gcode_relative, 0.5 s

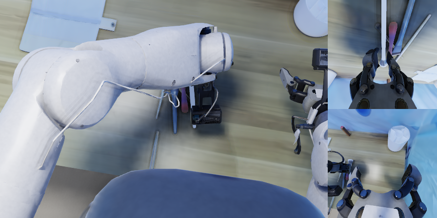R 455 -239 205, 80 14 -58, 16 -99 -2, 121. L 427 -5 41, 0 0 -100, -24 97 0, 20. Camera 188 26 1030, 16 3 -99, 18 -98 0

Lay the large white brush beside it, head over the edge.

T2 G91 G1 X5.1 Y2.8 Z-18.0 A0.0 B0.0 C0.0 S19.9
